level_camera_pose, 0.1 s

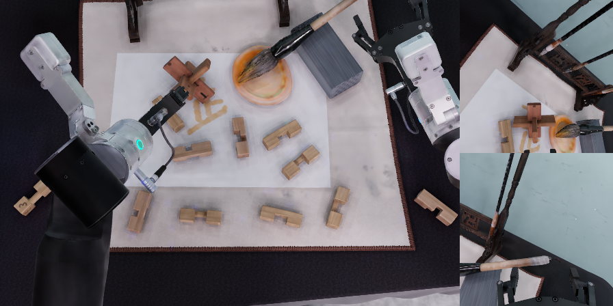R 208 729 451, -34 6 94, 87 -36 33, 70. L -103 743 318, 24 71 67, 73 -58 36, 28. Camera 860, -2 95 31, 100 2 0
R552682363466506594587464533070 L474686330524571567573442536028

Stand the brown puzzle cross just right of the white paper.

L475689330524571566573442537028
